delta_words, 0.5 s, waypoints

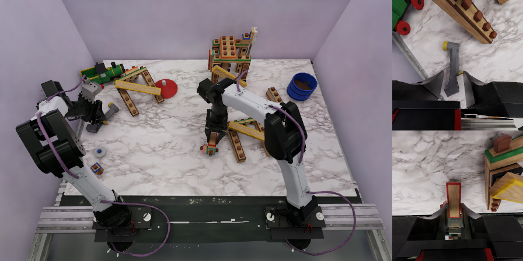R 72 797 400, -6 99 -10, 98 4 -17, 31. L -406 788 512, 39 71 58, 83 -1 -55, 50. Camera 848, 0 88 48, 100 0 0

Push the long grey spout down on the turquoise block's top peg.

R left 3 down 5 near 1 tipaway 1 tipright 1 close 31 L right 0 tipaway 1 close 1
